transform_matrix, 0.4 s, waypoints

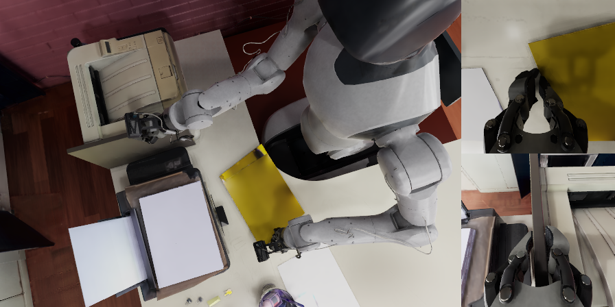R 634 -143 286, 87 -14 -47, -14 -99 4, 18. L 311 351 11, 30 8 -95, -5 -99 -10, 0. Camera 439 215 1193, -8 -21 -98, -94 35 0
right matrix: 0.470 -0.136 0.872 0.634 -0.028 -0.990 -0.140 -0.143 0.882 0.042 -0.469 0.286; gripper: 0.018
left matrix: 0.953 -0.048 0.301 0.311 -0.075 -0.994 0.078 0.351 0.295 -0.097 -0.951 0.011; gripper: 0.000

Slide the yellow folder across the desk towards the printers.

right matrix: 0.481 -0.138 0.866 0.633 -0.031 -0.990 -0.140 -0.143 0.876 0.040 -0.481 0.281; gripper: 0.000
left matrix: 0.958 -0.051 0.281 0.316 -0.069 -0.996 0.055 0.332 0.277 -0.072 -0.958 0.012
